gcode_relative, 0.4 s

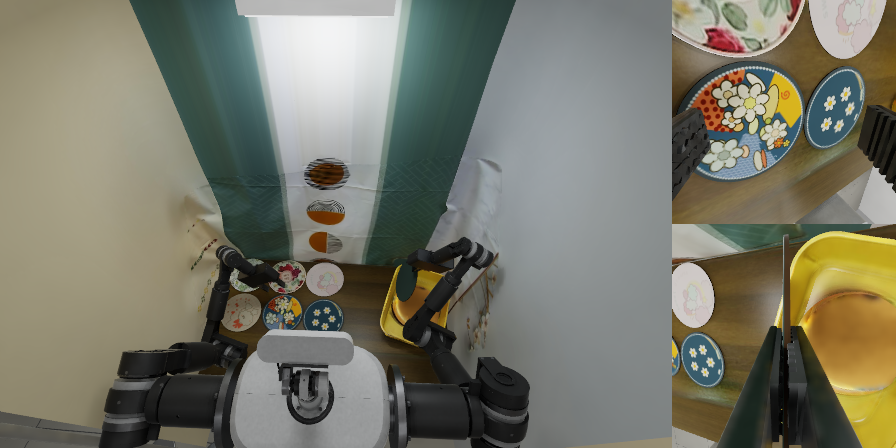R 514 -340 251, 25 30 -92, -5 -95 -32, 2. L 482 231 127, 0 -51 -86, 0 -86 51, 80. Camera -109 -58 1276, 63 3 -77, 4 -100 -1

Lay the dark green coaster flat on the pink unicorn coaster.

T1 G91 G1 X0.0 Y0.0 Z0.0 A0.0 B0.0 C0.0 S0.0
T2 G91 G1 X-2.1 Y6.5 Z-0.1 A0.0 B0.0 C0.2 S80.0
